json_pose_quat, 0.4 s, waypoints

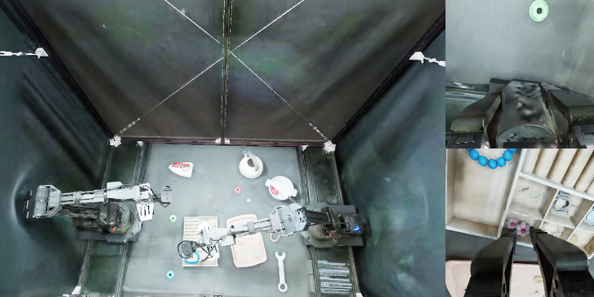R -96 43 41, 1 0 -100, 93 37 1, 13. L 35 318 131, 0 0 -100, -98 -22 0, 39. Camera -221 12 1251, 44 -1 -90, 2 -100 2
{"right": {"position": [-0.096, 0.043, 0.041], "rotation": [0.005, 0.562, 0.827, 0.001], "gripper": 0.013}, "left": {"position": [0.035, 0.318, 0.131], "rotation": [0.002, -0.782, 0.624, 0.000], "gripper": 0.039}}

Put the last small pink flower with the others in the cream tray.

{"right": {"position": [-0.096, 0.044, 0.040], "rotation": [0.005, 0.560, 0.828, -0.001], "gripper": 0.043}, "left": {"gripper": 0.040}}
